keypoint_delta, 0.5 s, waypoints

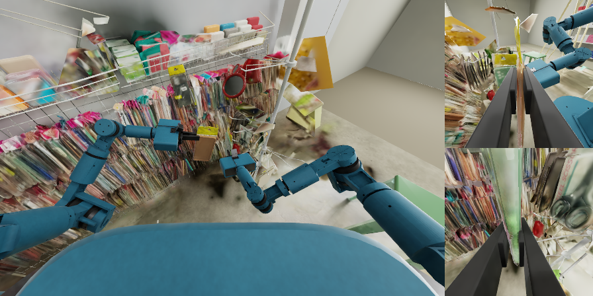R 35 602 479, -25 36 90, 97 1 26, 9. L -111 454 446, 97 21 8, 9 0 -100, 7. Base. Camera 1268, 0 76 65, 100 0 0

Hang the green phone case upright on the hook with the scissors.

R503496503506501502489500498 L500500500499500507501500493 B500500500
